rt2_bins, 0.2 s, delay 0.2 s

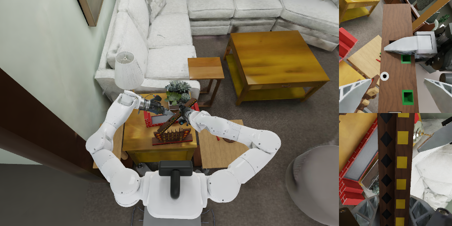R 518 -73 355, 66 28 -70, 44 61 66, 22. L 482 7 373, -7 -90 -43, -65 -29 70, 77. Camera -98 8 1389, 50 1 -87, 0 -100 -1

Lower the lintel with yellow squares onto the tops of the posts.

0 128 128 128 128 128 128 255 128 128 127 129 128 128 74
